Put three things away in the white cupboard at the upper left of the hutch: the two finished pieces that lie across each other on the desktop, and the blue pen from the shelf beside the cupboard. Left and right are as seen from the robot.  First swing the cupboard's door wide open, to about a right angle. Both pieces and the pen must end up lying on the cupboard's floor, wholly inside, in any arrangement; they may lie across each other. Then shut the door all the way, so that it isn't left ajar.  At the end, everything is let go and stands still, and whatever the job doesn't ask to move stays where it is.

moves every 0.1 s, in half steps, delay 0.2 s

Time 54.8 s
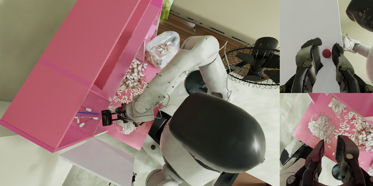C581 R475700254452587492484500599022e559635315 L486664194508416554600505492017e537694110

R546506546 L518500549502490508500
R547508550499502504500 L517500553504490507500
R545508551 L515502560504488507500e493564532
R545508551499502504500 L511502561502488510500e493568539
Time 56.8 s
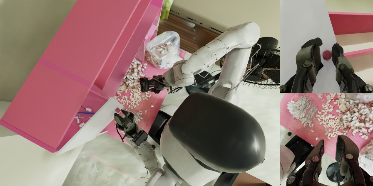C581 R511706291443582492487500599022e612653339 L479664255476415547566521572016e534740161

L469506532499480496500
L473506525499486496500
L475506523500488498500
L478506520500488498500
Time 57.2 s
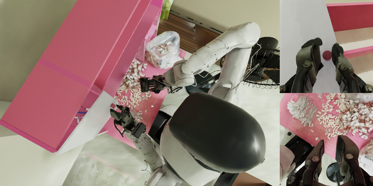C581 R511706291443582492487500599022e612653339 L473664260470415543555521581016e534742169

L485506514500492498500
L487506513499494496500
L487506513499494496500
L486506512500494498500
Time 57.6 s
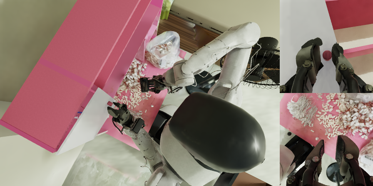C581 R511706291443582492487500599022e612653339 L470664263467415540549521584016e533742174

L490506511
L490506511498496499500
L490506511498496499500
L488506509500496498500
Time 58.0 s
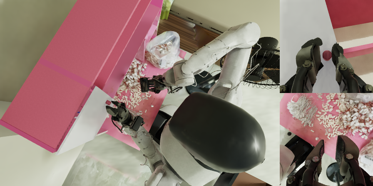C581 R511706291443582492487500599022e612653339 L469664264465415539546521586016e533742176

L488506509499496496500
L492506508
L494506508e491502498
L493506506e489502498
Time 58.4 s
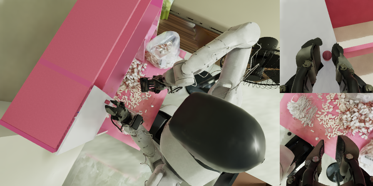C581 R511706291443582492487500599022e612653339 L468663264465415538544521587016e533742178

L493508506
L493508506
L493508506
L493508506
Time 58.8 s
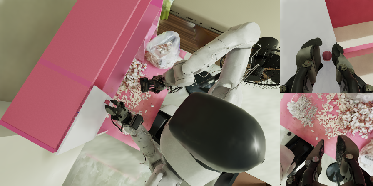C581 R511706291443582492487500599022e612653339 L468663264464415538544521588017e532742177

L493508506
L493506506
L493506506
L493508506
L493508506
L493506506
L493506506500500498528
L495508505500500498528
L502506501498498499518
L510502498
L522500490
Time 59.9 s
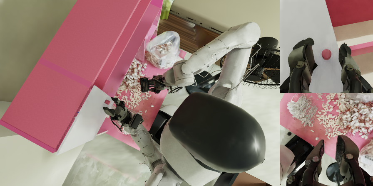C581 R511706291443582492487500599022e612653339 L467664265463415538544521587042e532742177

L531500484
L522502490
L518500491
L520498491
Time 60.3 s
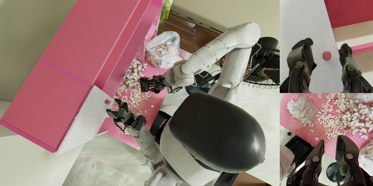C581 R511706291443582492487500599022e612653339 L471664263463415539543521588044e535742175

L518498491
L515498494
L513498495
L513492495
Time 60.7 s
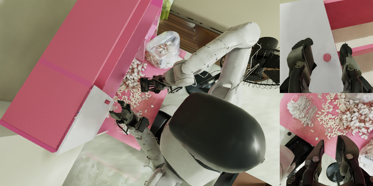C581 R511706291443582492487500599022e612653339 L474663261463415539543521588044e537741172

L513484495
L510488498
L504498499
hold
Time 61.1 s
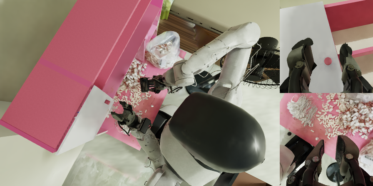C581 R511706291443582492487500599022e612653339 L476661260463416539543521588044e539741171

hold
hold
hold
hold
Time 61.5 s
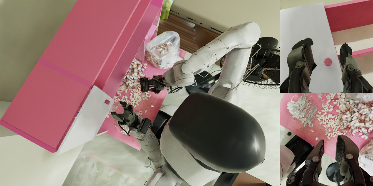C581 R511706291443582492487500599022e612653339 L477661260463416539543521588044e539741171

hold
hold
hold
hold
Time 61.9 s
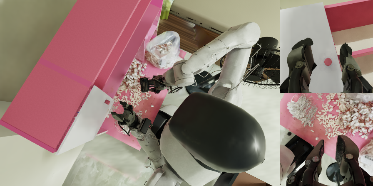C581 R511706291443582492487500599022e612653339 L477661260463416539543521588044e539741171

hold
hold
hold
hold
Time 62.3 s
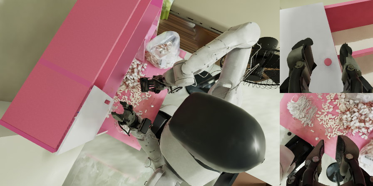C581 R511706291443582492487500599022e612653339 L477661260463415539543521588044e539741171

done
